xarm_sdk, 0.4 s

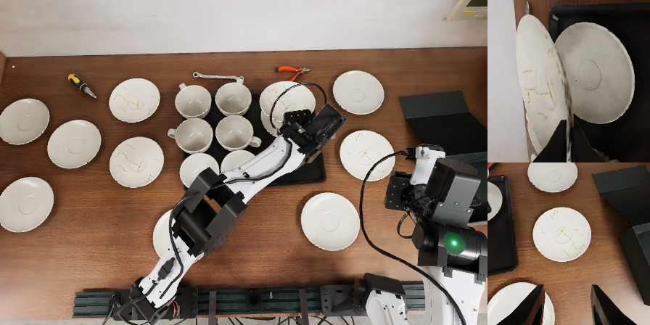R 242 -305 241, 65 -15 -75, -18 -98 4, 35. L 448 -102 109, 70 6 -71, -70 -11 -71, 4. Camera 31 24 920, 35 1 -94, -2 -100 -1
right.set_servo_cartesian([241.9, -304.9, 241.0, 176.9, -41.7, -8.3])
right.set_gripper_position(317)
left.set_servo_cartesian([447.7, -101.8, 109.0, -135.0, -2.1, -83.1])
left.set_gripper_position(40)

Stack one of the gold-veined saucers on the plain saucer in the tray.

right.set_servo_cartesian([241.8, -304.9, 240.9, 176.9, -41.6, -8.3])
right.set_gripper_position(320)
left.set_servo_cartesian([446.4, -103.1, 67.4, -138.1, 0.4, -83.6])
left.set_gripper_position(0)
